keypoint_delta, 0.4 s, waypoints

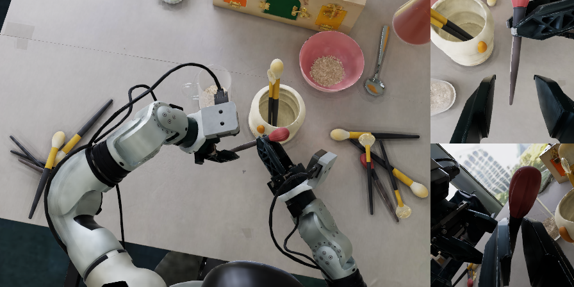R 85 753 199, -52 -10 85, 54 73 42, 10. L 30 763 197, 70 71 -1, 11 -12 -99, 39. Camera 908, 0 97 25, 100 0 0

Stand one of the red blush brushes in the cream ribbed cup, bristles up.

R527413535514582510514557497 L403490452493516575449515550
